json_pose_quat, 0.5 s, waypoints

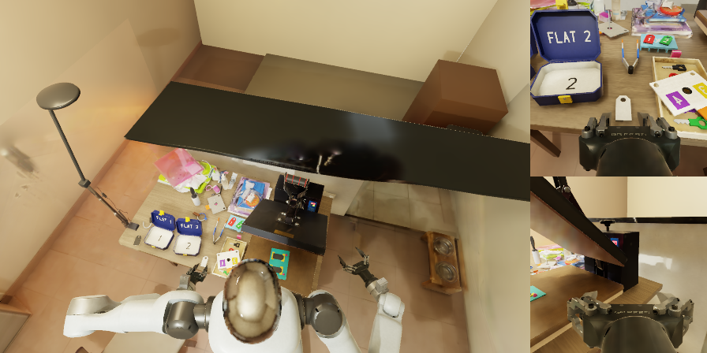R 305 -452 189, 89 38 -26, 39 -92 -1, 102. L 294 297 22, 73 -17 -66, -22 -98 1, 47. Camera -101 -20 1455, 56 -2 -83, -2 -100 1
{"right": {"position": [0.305, -0.452, 0.189], "rotation": [0.124, -0.778, -0.153, -0.597], "gripper": 0.102}, "left": {"position": [0.294, 0.297, 0.022], "rotation": [0.049, 0.906, -0.099, 0.408], "gripper": 0.047}}

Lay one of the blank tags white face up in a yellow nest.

{"left": {"position": [0.306, 0.296, 0.009], "rotation": [0.048, 0.906, -0.098, 0.408], "gripper": 0.046}}
